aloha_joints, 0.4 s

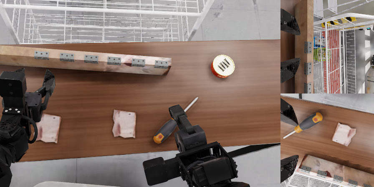R joints 16 -61 43 -150 72 53 61, 331 -214 154, 60 7 -80, 77 24 59, 71. L joints 11 15 -11 -134 30 59 27, 481 149 161, 85 -8 -53, -9 -100 0, 56. Camera 154 3 976, 30 -15 -94, -7 -99 14
[0.196, 0.264, -0.199, -2.339, 0.517, 1.036, 0.468, 0.58, 0.276, -1.064, 0.746, -2.611, 1.265, 0.926, 1.062, 0.72]

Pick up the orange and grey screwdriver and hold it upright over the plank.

[0.187, 0.304, -0.211, -2.329, 0.584, 1.009, 0.518, 0.57, 0.060, -0.917, 0.967, -2.448, 1.708, 0.638, 1.549, 0.60]
